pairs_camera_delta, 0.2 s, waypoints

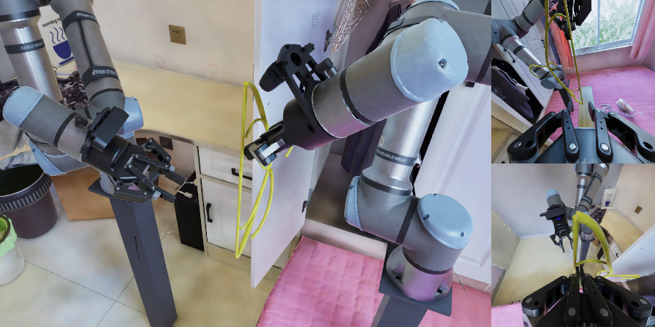R 10 -20 629, -59 29 75, 55 -54 64, 5. L -135 47 744, 86 49 12, -33 73 -60, 41. Camera 974, 0 -76 -65

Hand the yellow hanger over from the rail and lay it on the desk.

R: position x=-16 y=-1 z=+6 rotation rx=+0.1 ry=+0.2 rz=+0.0 grip=-4 | L: position x=+18 y=+1 z=+1 rotation rx=-3.2 ry=+2.7 rz=+4.8 grip=-1
